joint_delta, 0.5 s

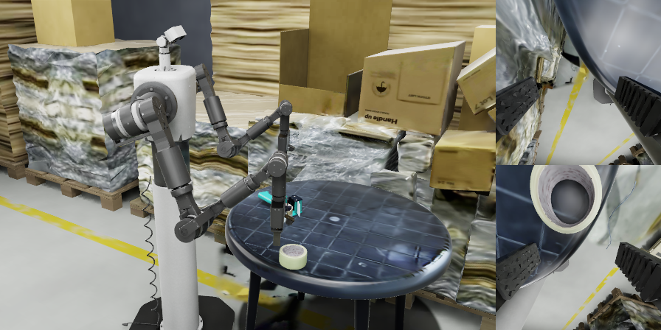R joints -69 77 97 -108 11 130 -3, 480 -401 113, 0 -1 -100, -2 -100 1, 80. L joints -113 -109 92 -107 23 129 12, 476 400 118, -1 2 -100, -11 -99 -1, 80. Camera 520 -1774 877, -10 93 -34, 99 10 0

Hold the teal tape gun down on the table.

R564632369536420512629500 L566464739478439532454500
